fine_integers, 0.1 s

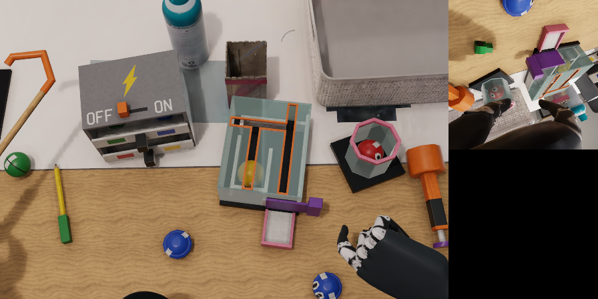R 380 -137 126, 69 26 -68, -2 94 35, 35, tips -17 92 168, -16 149 178, -33 104 137, -39 104 115, -53 104 115. L 377 423 175, 80 -33 -50, 48 86 19, 19, tips 42 110 147, 41 158 145, 50 117 107, 63 116 91, 86 113 82. Camera 192 -1 876, 38 6 -92, 2 -100 -6
37999,-13688,12550,1438,23472,4297,3520,-1672,9185,16793,-1591,14926,17785,-3338,10434,13670,-3887,10403,11510,-5341,10407,11474,37687,42286,17474,6349,19971,-1057,1939,4168,10981,14707,4096,15839,14478,5006,11674,10653,6270,11589,9129,8564,11350,8203

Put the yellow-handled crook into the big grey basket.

41484,-8206,15546,2932,24017,4734,4202,-1665,9270,16771,-1590,14915,17784,-3338,10434,13670,-3887,10403,11510,-5341,10407,11474,39655,39287,21491,7714,18718,-2,0,4161,10967,14715,4093,15823,14475,5008,11674,10655,6269,11590,9126,8564,11350,8203
